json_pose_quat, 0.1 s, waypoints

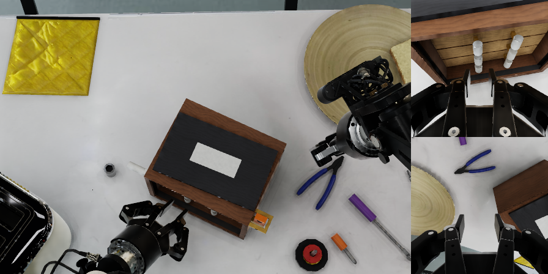R 423 -215 216, 23 13 -96, -49 87 0, 47. L 350 52 66, 61 -47 -64, -62 -79 -1, 29. Camera 101 5 1175, 33 -1 -94, -3 -100 0
{"right": {"position": [0.423, -0.215, 0.216], "rotation": [0.129, -0.250, 0.959, 0.032], "gripper": 0.047}, "left": {"position": [0.350, 0.052, 0.066], "rotation": [0.134, 0.854, -0.297, 0.405], "gripper": 0.029}}

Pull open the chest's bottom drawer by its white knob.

{"right": {"position": [0.424, -0.216, 0.215], "rotation": [0.129, -0.251, 0.959, 0.032], "gripper": 0.048}, "left": {"position": [0.352, 0.052, 0.050], "rotation": [0.143, 0.847, -0.290, 0.422], "gripper": 0.030}}
